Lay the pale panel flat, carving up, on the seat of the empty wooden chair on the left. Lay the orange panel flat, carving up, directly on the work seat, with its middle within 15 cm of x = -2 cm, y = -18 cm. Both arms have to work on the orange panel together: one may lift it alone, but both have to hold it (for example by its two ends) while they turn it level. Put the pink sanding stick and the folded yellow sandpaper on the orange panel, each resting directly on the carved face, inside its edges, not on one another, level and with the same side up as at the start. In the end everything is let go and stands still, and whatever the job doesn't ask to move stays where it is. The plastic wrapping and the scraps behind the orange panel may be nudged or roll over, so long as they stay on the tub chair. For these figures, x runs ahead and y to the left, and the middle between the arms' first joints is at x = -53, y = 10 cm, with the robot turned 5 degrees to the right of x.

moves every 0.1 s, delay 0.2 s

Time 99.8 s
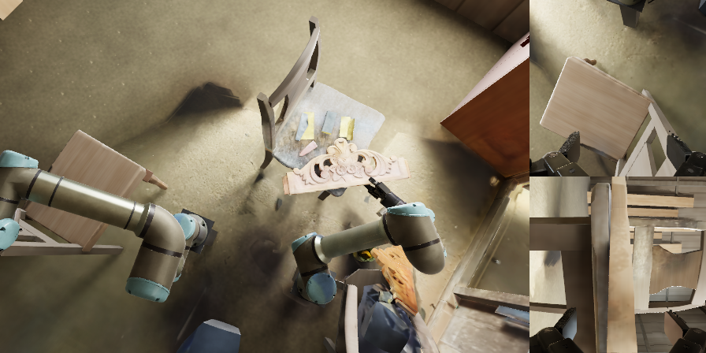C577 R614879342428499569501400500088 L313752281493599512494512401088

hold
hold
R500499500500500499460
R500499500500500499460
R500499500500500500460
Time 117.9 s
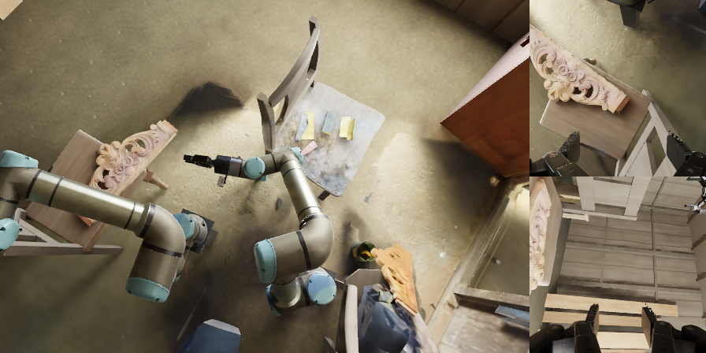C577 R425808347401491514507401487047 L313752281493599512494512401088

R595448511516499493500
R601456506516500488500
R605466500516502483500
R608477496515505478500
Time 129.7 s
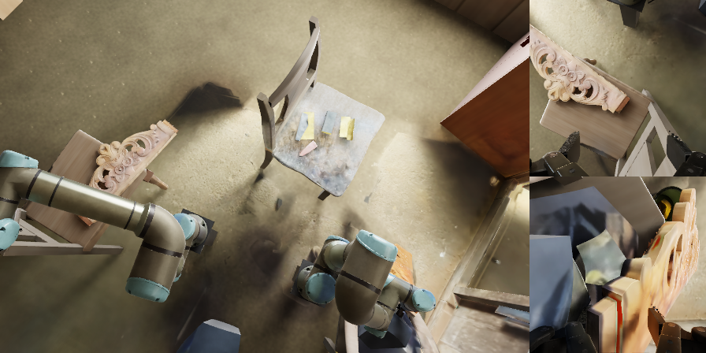C577 R649879202515598486561502579059 L313752281493599512494512401088

R505494509502500499500
R506493510502500499500
R509491513503500498500
R509492513503499498500
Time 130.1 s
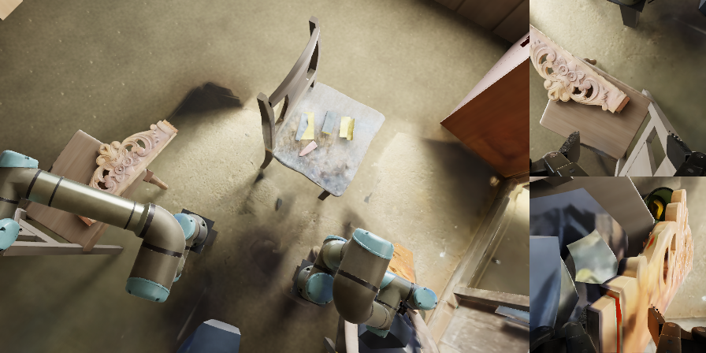C577 R651876205516598488561500579059 L313752281493599512494512401088

R506494509
R506494510502499499500
R506494511502500499500
R509493514503500498500
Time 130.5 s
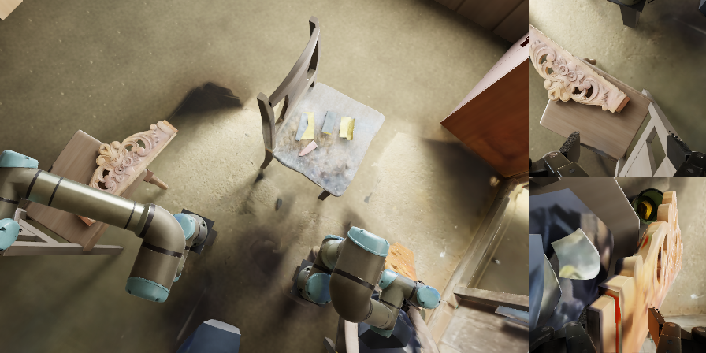C577 R654874208518598491560496580059 L313752281493599512494512401088

R509493513503500498500
R506495509
R506495510502500498500
R507496511502500498500
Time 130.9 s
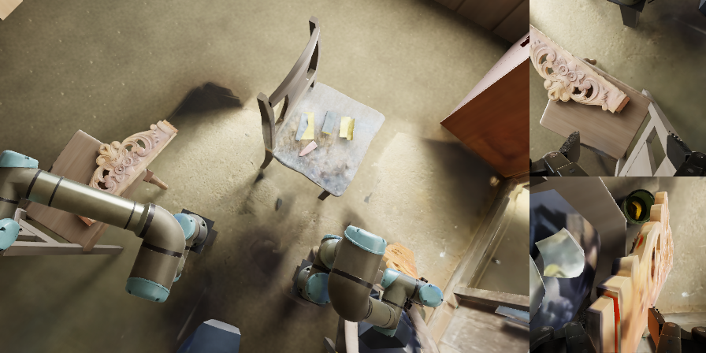C577 R657871213521598494560493580059 L313752281493599512494512401088

R510495515503500497500
R510495514503499498500
R506497510503500499500
R506498510503500499500
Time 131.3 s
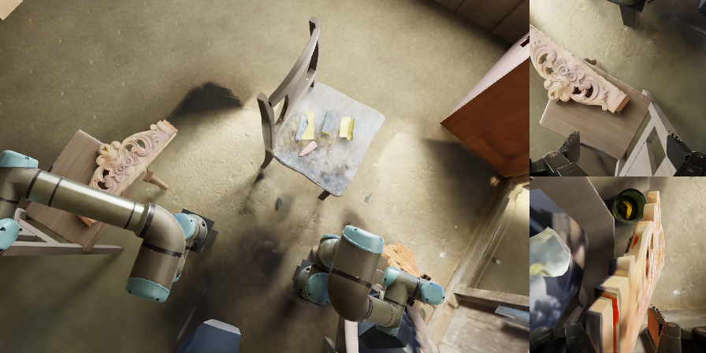C577 R660870217523597496560489579059 L313752281493599512494512401088

R507499512503500498500
R510498515503499498500
R509497513503499498500
R506498510
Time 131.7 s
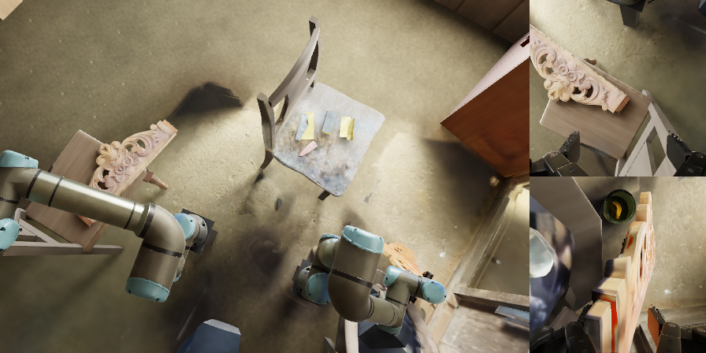C577 R663869220525597499559485579059 L313752281493599512494512401088

R505499509
R506499509501500499500
R506499509
R505499509502500499500
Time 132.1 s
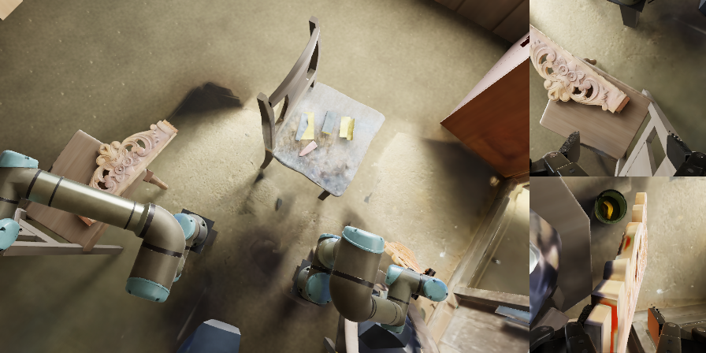C577 R665868224527596501559483579059 L313752281493599512494512401088

R505499509
R505500508502500499500
R504500507
R504500506
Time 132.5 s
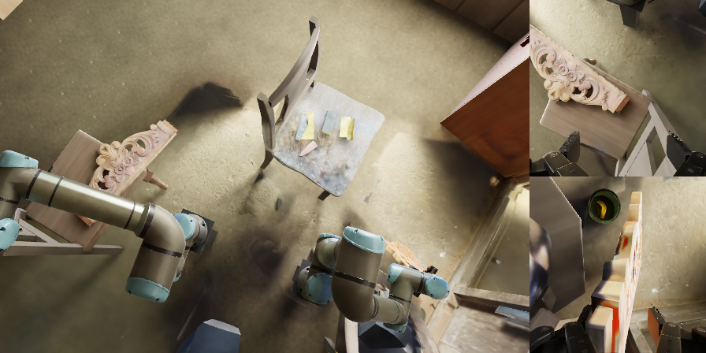C577 R667868227528596503559481579059 L313752281493599512494512401088

R502500504
R502500503
R502500503501500499500
R502500504
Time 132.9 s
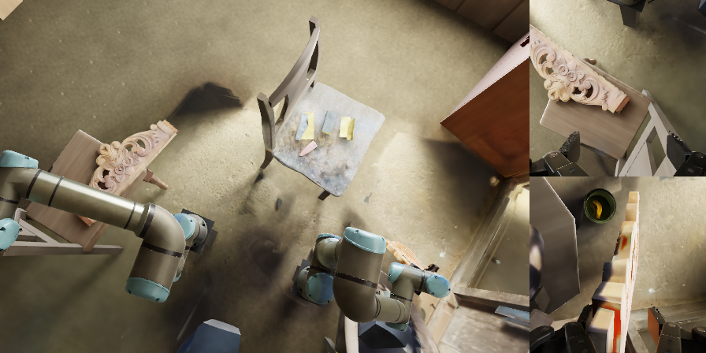C577 R668868228528596503558480579059 L313752281493599512494512401088

R502500504
R501500504
R502500504
R501500503
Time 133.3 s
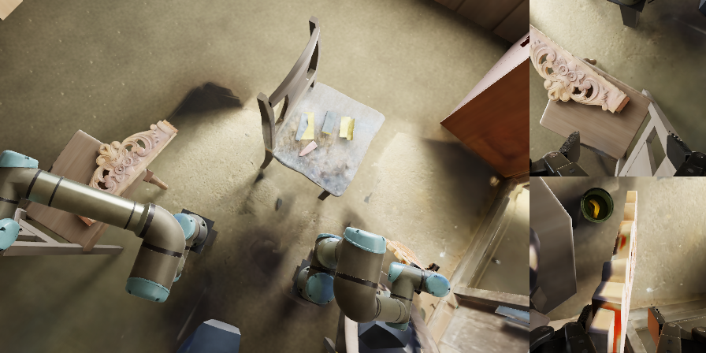C577 R669868229529596504558479578059 L313752281493599512494512401088

R501500503
R501500503
R502500503
R502500502501500500500
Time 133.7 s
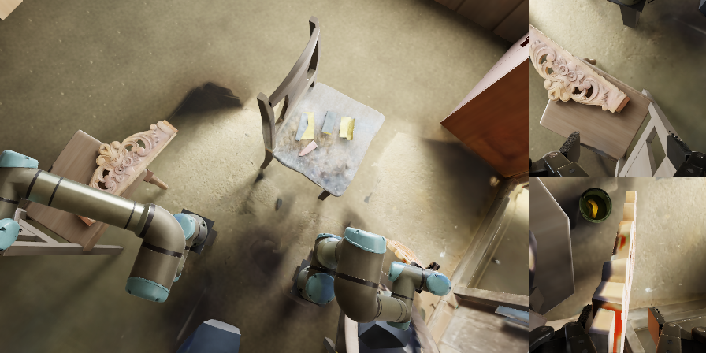C577 R670867230529595504558479578059 L313752281493599512494512401088

R501500502
R501500503
R501500503
R501500503
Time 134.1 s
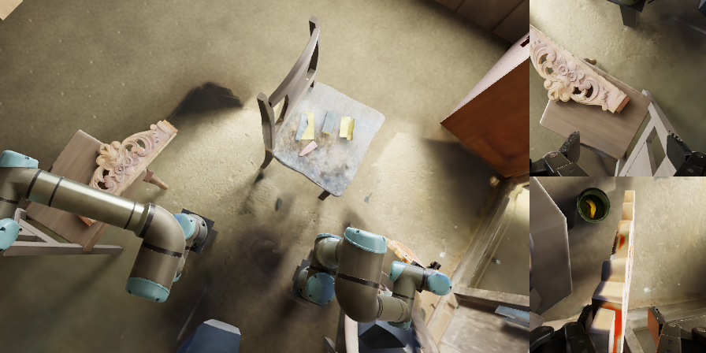C577 R671867231530595505558478578059 L313752281493599512494512401088

R501501503
R501501502
hold
hold
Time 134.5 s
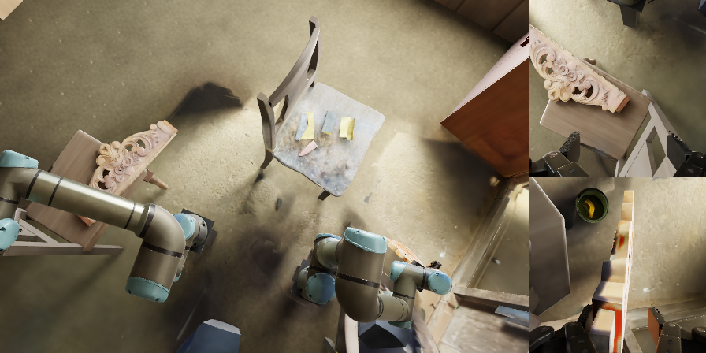C577 R671867232529595505558478578059 L313752281493599512494512401088

hold
hold
R500500500501500500460
R500500500501500500460
R499500500500500500460
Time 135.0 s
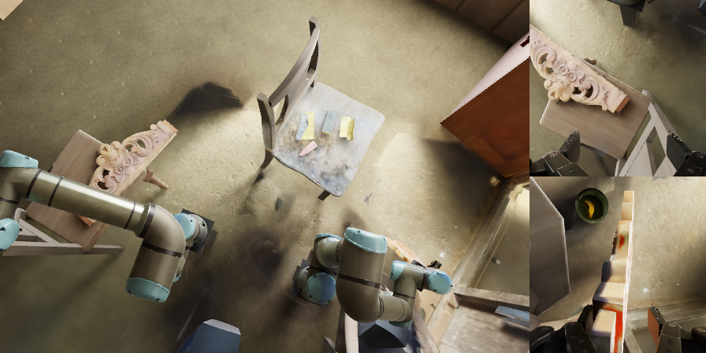C577 R671867232529595505558478578058 L313752281493599512494512401088

R499500500500500500460
R499500500500500500474
R500500499500500500475
R500500500500500500475
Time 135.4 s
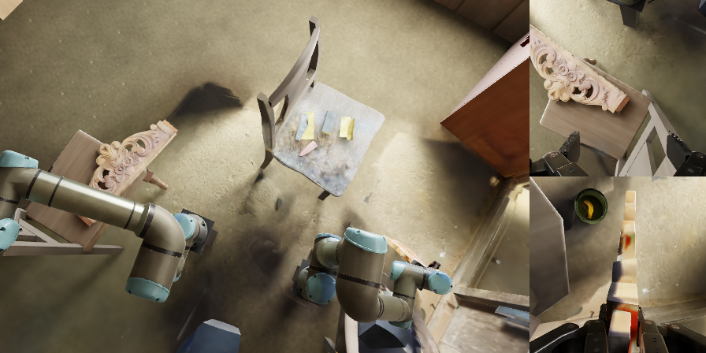C577 R671867232530595505558478578026 L313752281493599512494512401088

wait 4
R503498505
R506496509
R509495513
R510495512499500500490
